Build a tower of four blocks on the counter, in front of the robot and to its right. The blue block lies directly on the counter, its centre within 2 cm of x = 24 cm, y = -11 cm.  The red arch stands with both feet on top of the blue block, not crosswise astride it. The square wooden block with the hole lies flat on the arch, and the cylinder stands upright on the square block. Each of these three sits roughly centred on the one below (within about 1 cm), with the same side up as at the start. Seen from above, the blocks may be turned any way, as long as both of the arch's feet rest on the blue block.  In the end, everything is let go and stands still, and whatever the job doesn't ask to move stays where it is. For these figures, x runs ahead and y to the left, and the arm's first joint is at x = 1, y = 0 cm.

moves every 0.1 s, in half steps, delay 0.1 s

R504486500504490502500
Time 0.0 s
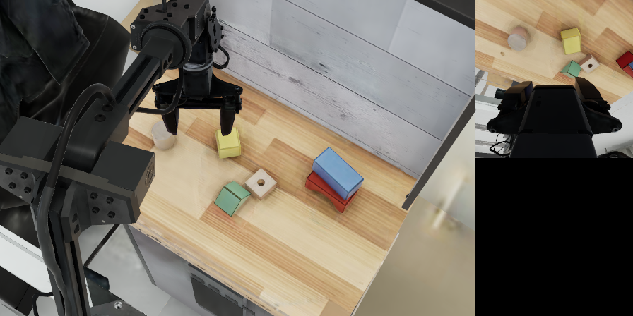C567 R488690341503594466400505504052

R508472497508478503500
R537470489512468505500
R566464484517460508500
R603488472518462506500
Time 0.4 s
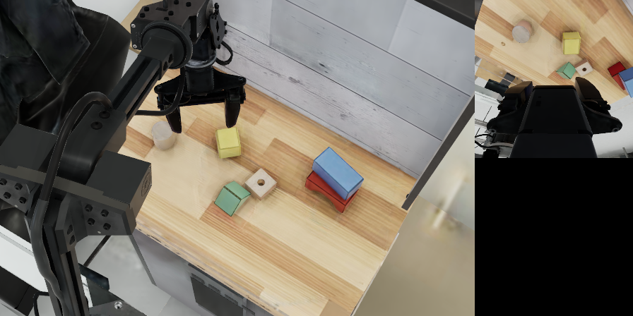C567 R493686341504596474402498479052

R628508464518464504500
R633526458516466505500
R631536458515466507500
R606542464513464509500
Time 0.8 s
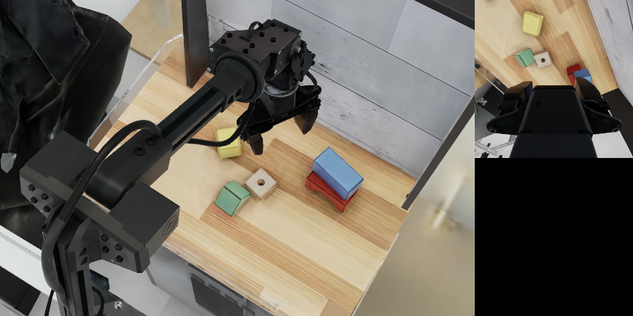C567 R514688336507599488412500452052

R585544472515466509500
R552536483513472507500
R527528489510480505500
R513516495504488502500
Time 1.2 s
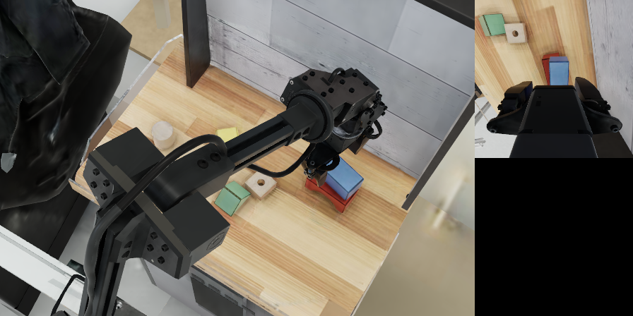C567 R528695333502600500428502430052

R502508498
R502504498
R502502498
hold
R502504498
hold
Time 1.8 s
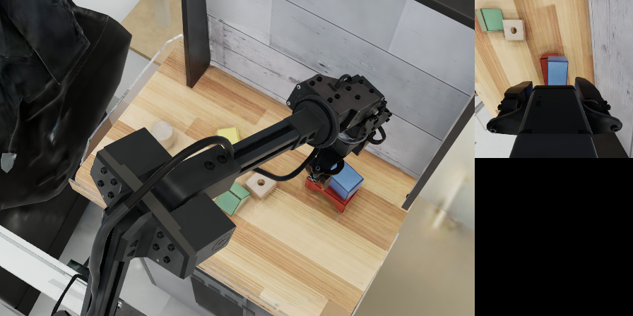C567 R529696333502600500429501430052

hold
hold
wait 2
R500512502500502500500
R497526506500504500500
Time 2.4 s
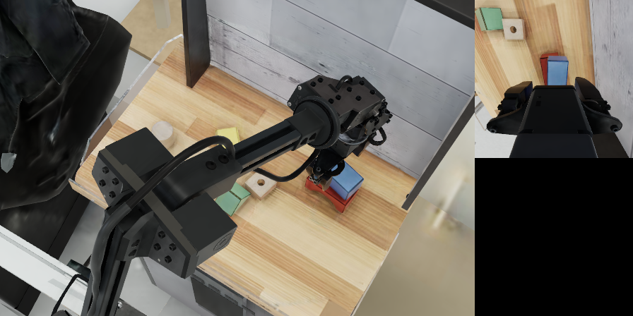C567 R529697333502600500429502429052

R498534504
R496536504
R494532499
R494520499
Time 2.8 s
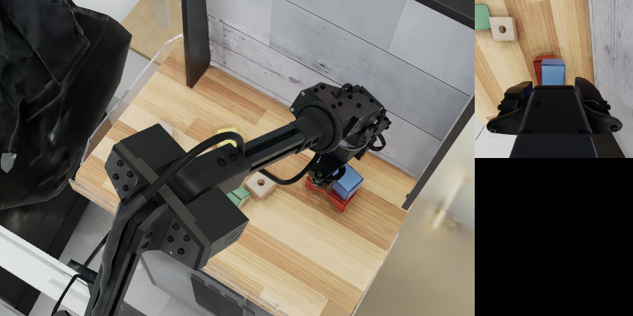C567 R530702333503600501429503430052

R496510502500502500465
R496504502500502500465
R496502502500502502478
R496500502500502502489
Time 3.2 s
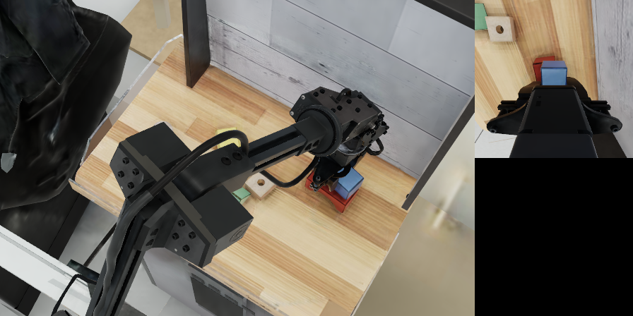C567 R530704333503600501429503430028

R496502502500502502489
R496500502500500500489
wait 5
R496486498
R495474493
R483466470
R471460447
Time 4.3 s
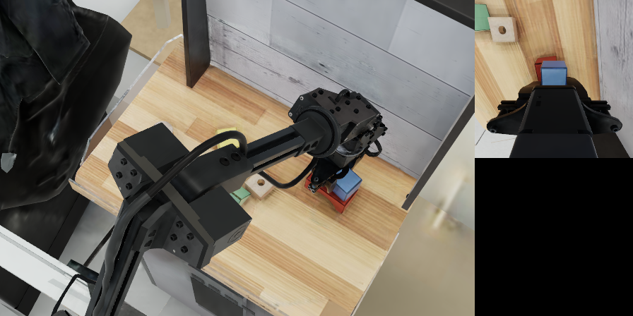C567 R528704332502600500428502431028

R459478420
R455506397
R461524406
R471524427502504498490
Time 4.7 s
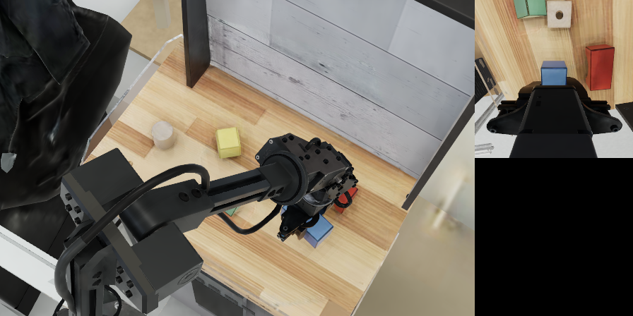C567 R518704315500600499428499430028

R488522461
R498518480
R503508494
hold
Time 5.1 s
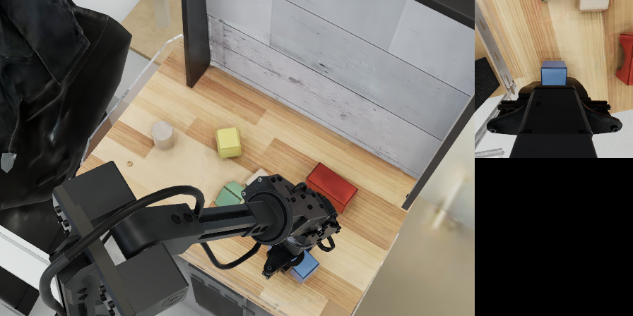C567 R515708307501600500427501432028

R506496501
R506496501
R504498500
R504498502
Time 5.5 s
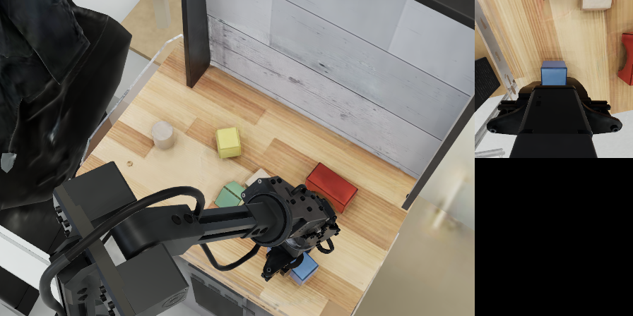C567 R515708307501600500427501432028

hold
hold
R502504502
R500512500
R500510500
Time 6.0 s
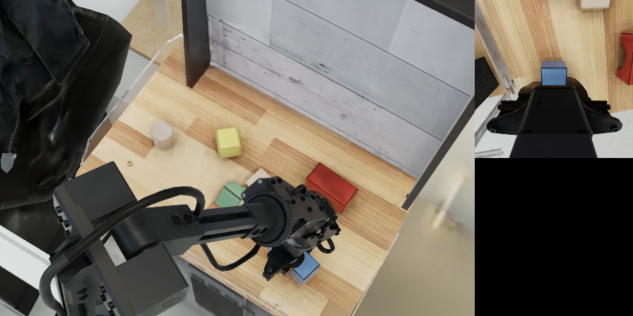C567 R516708307503600501427503431028

R498514500
R498516500
R496512498
R496508498
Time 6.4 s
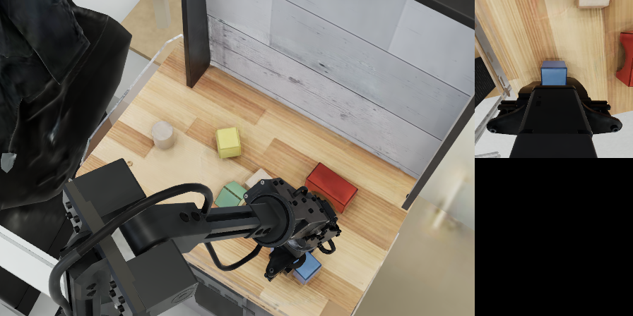C567 R516710308503600501427503431028

R496508498
R498506500500500502524
R496504500498500502524
R498504498498500500516
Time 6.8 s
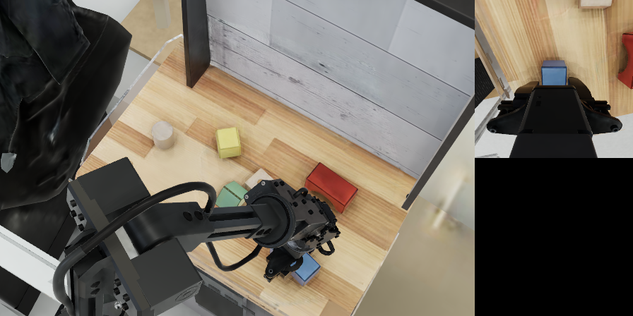C567 R516711308503600501427503431049

R498504498
R496502498
hold
hold
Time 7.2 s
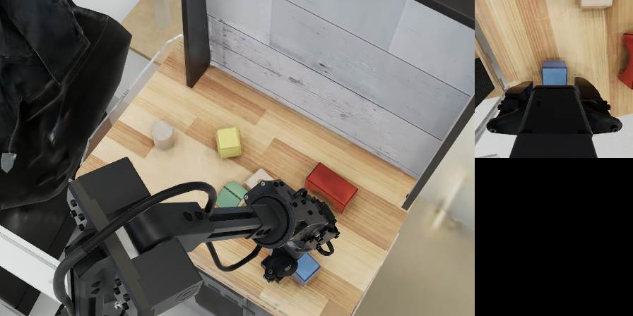C567 R516711308503600501427503431051

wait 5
R504488502
R508476505
R508456505
R504440502
R519442530502498498500
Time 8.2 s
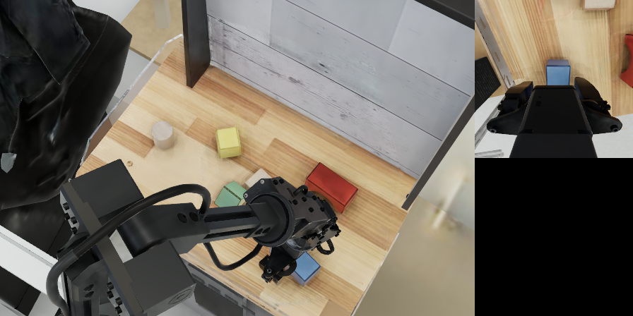C567 R515708307500600500428500431051

R533454557502494496500
R542476582502488498500
R543496598500484500500
R534518586498484502500
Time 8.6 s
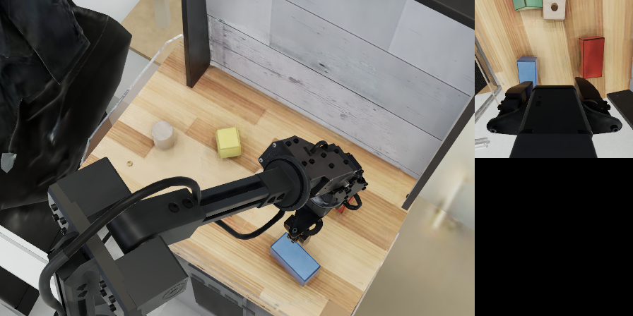C567 R523699319504600502430504428051

R524526569498484504500
R512526539498486504500
R504524516500490502500
R499512506500494502500
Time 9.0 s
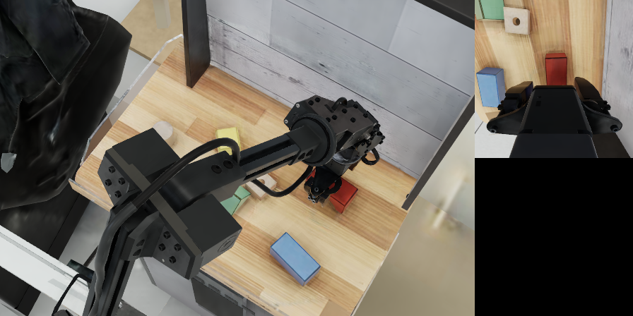C567 R528704330502600501437502423051

R499502506
R499498506
R500498504
R500498504
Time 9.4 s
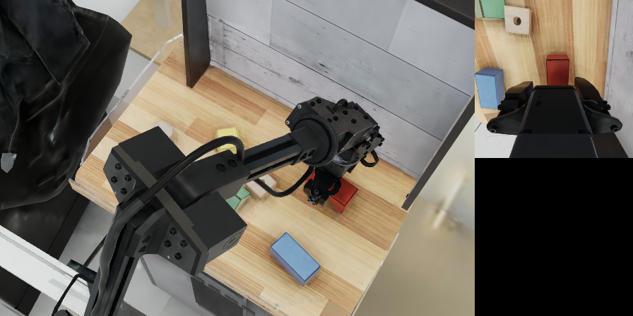C567 R528704330502600501437502422051

R500498504
hold
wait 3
R500510502
R500522500
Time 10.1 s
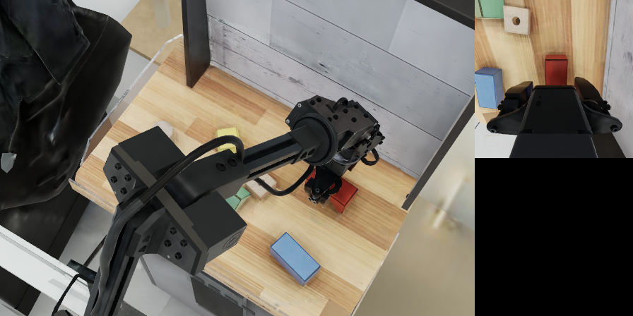C567 R528704330502600501438502422051

R500532500500502500500
R498534500
R498526500
R496520498
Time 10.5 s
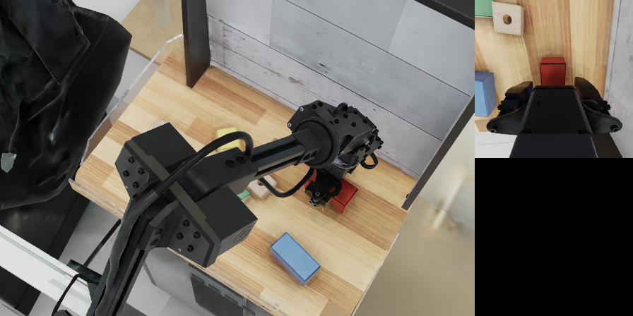C567 R529709331503600501438503422051

R498512498500502500468
R498506498500502500468
R498502498500502500481
R496502498500500500490
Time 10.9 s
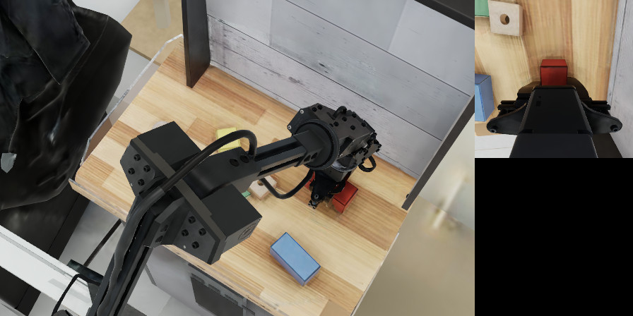C567 R529711331503600501438503422030

R498502498500500500490
R498502498500502500490
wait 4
R502488502
R506474505
R492454483500502502490
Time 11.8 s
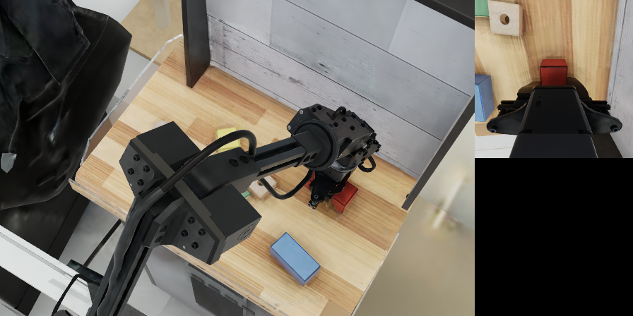C567 R529711331503600501438503422030

R479436462500506502490
R467432429500510498490
R455444401502514498490
R461464404502516498490
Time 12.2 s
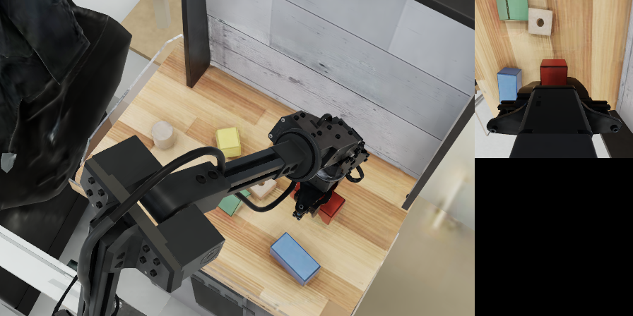C567 R521702322500600500436500424030

R470478419502516496490
R484496452502514496490
R496506476502510496490
R503504492502506498490
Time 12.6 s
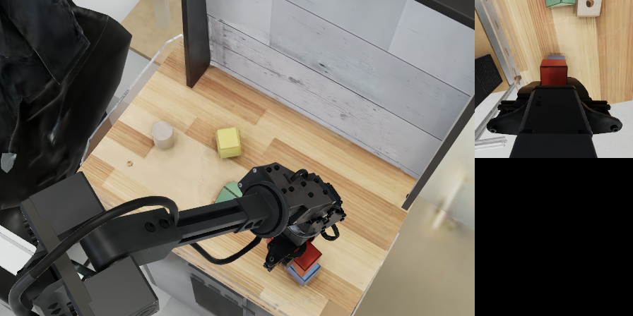C567 R515701308501600500429500430030

R502498496
R506494499
R506494499
R504494500
R504494498
hold
R502496500
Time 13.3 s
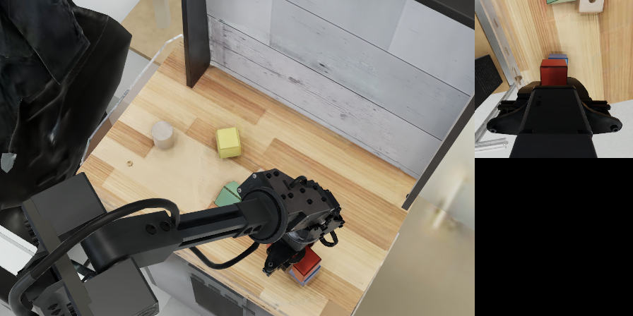C567 R515701307500600500428500431030

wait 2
R502504502500498498490
R500512502
R500510502500496500490
R502512502
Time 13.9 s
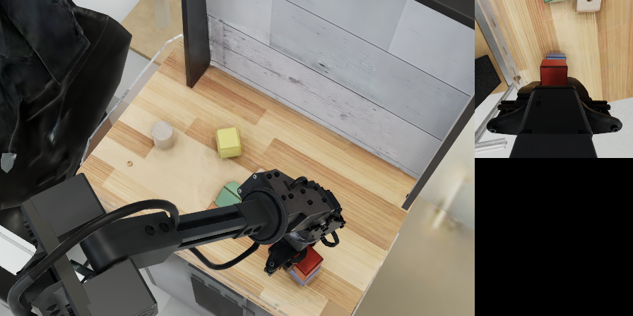C567 R516701307502600501428502431030

R498518502
R500514502
R498512500
R498510500
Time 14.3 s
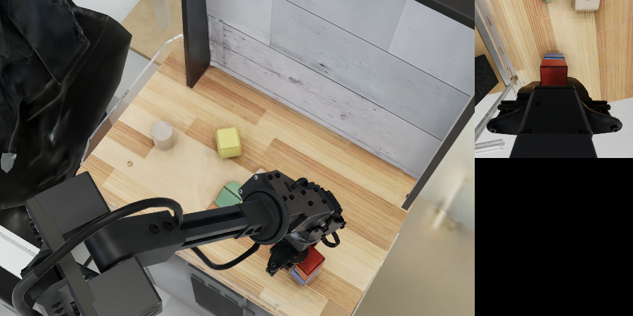C567 R516702307503600501428503431030

R496510500498500502522
R496508502498498502522
R496508500498498502515
R498508500
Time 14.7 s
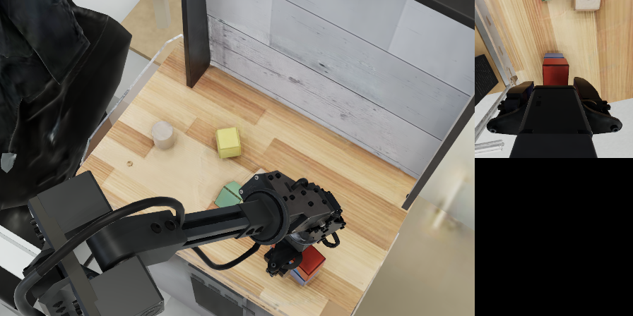C567 R516702307503600501428503430050

R498506500
R498504500
hold
hold
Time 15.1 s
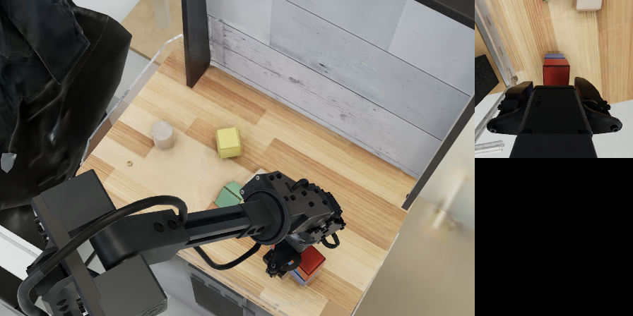C567 R516703307502600501428502430051

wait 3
R504488502
R506476505
R504456502
R502440502
R498448522502520496500
R488466537502540496500
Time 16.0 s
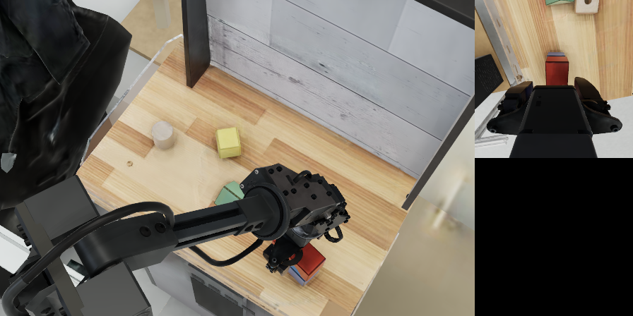C567 R516697308500600500425500433051

R477490556500554498500
R472506566500570498500
R469516569500572500500
R470524567500572500500
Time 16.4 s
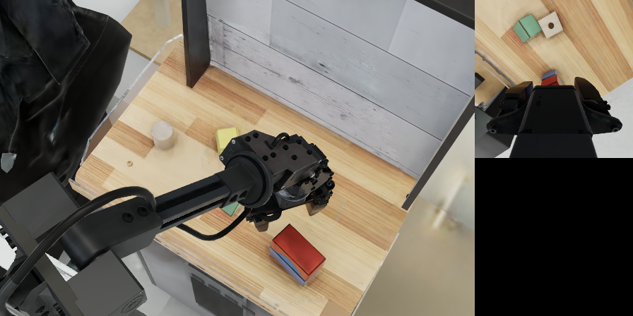C567 R511696319501600499401501484051

R472534564500574500500
R472540562500574500500
R480540544500574500500
R485540531500574500500
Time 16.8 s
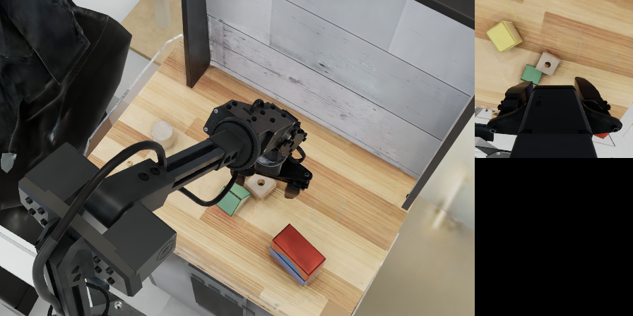C567 R507702328501600499407501536051

R495530516500560500500
R499520508500544500500
R502508504500524500500
hold
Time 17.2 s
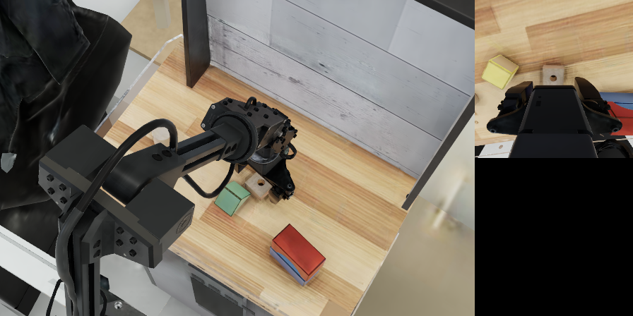C567 R505708330500600498429501570051

R502498504
R502498502
R502498504
R502498504
hold
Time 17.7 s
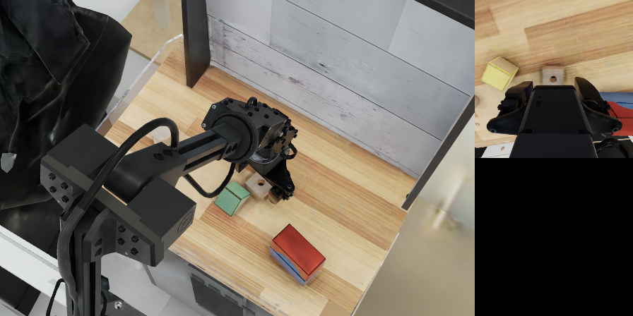C567 R505708330500600498430501571051

hold
hold
R500508498
R500516498
R500524498500498500500
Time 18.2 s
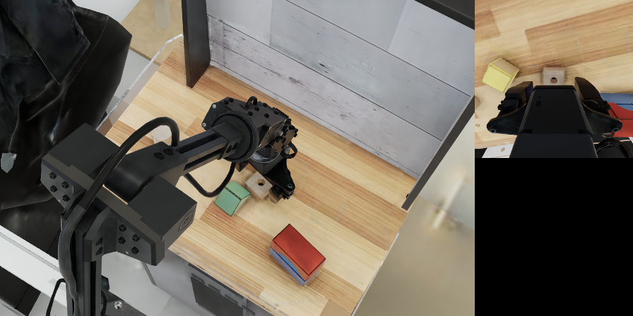C567 R506709331500600499430501571051

R498526498
R498520498
R498514496
R498508496498498500467
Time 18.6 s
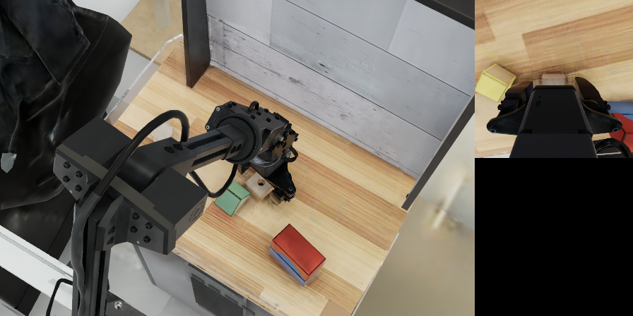C567 R506712331501600499430501571051

R498504496498500500467
R498502498500498500480
R496502496498498502490
R496502496498498502490
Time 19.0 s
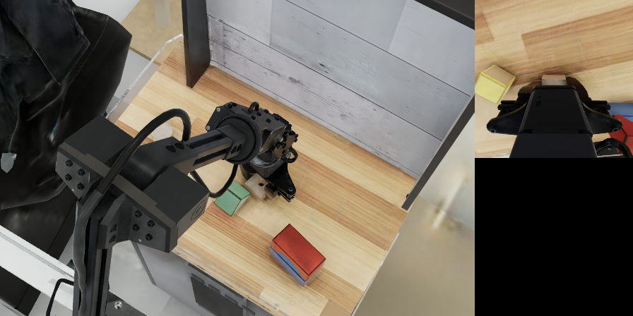C567 R506713331501600499430501571029

R498502496500500500490
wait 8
R500490502
R504478504
R506452501
R506428497
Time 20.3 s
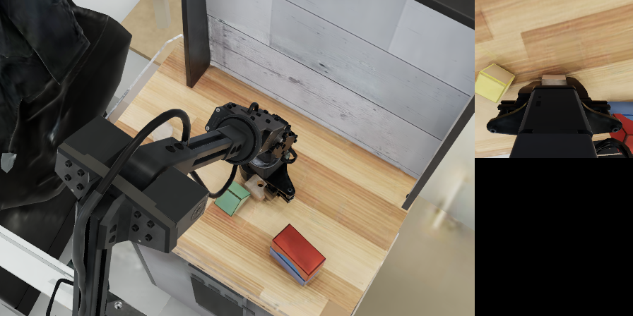C567 R505711330499600497430502571029

R521410474
R531404451
R544428420
R549452404502504496490
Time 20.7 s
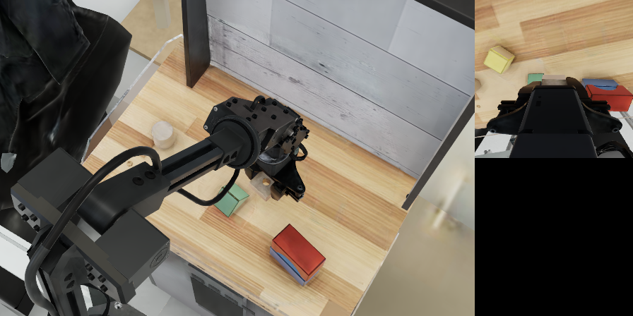C567 R508697324500600498428501569029

R543478410500506500490
R535492425500508498490
R522502454
R514508477
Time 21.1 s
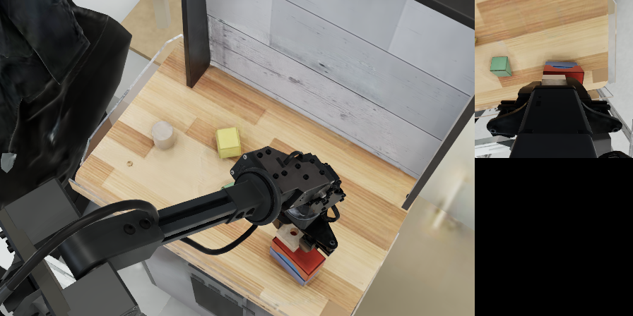C567 R515694308499600498429501571029

R509504493
R506500497
R506496499
R506496499
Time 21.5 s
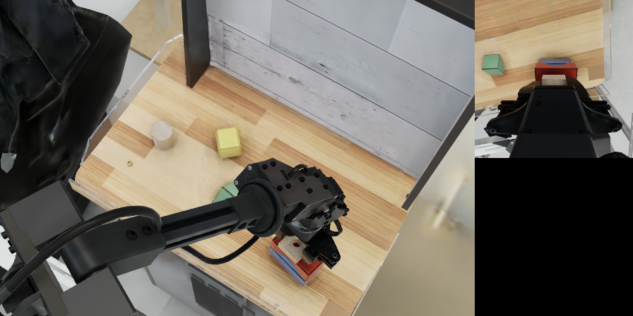C567 R516695305500600498430501571029

R506496501
R506496501
R504496500
R504498500
R504498502
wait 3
R500506500
R500512502
R498514502
R498514502
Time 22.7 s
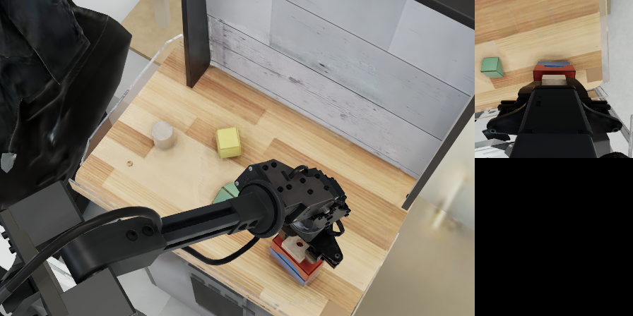C567 R516695306502600499430502571029

R496518502
R496516500
R496510500
R496508500
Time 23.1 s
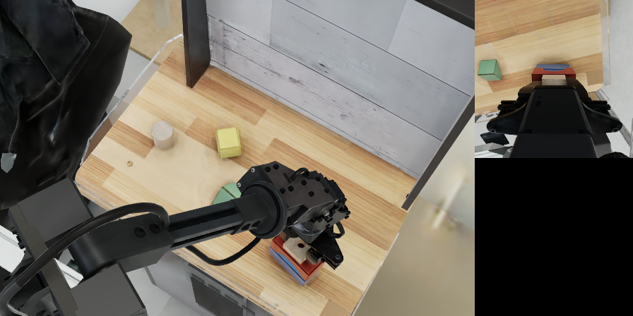C567 R517697306502600499430502571029

R496506502500500502524
R496506502500500502524
R496506500500500502516
R496504500
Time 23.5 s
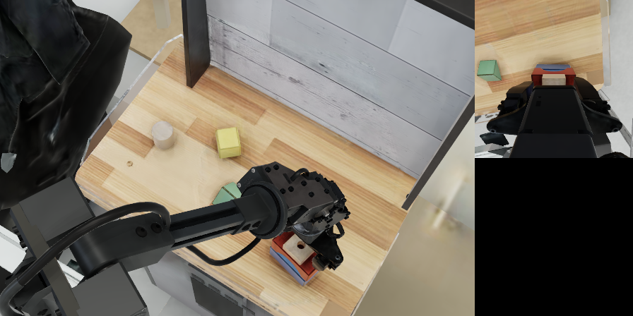C567 R517698306502600499430502571050

R498504502
hold
hold
hold
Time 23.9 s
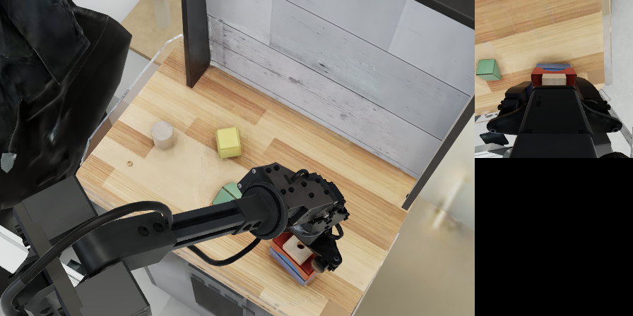C567 R517698306501600498430502571051

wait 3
R504486502
R506472503
R499452506
R495438510
R468454537502494498500
R440482561502486498500
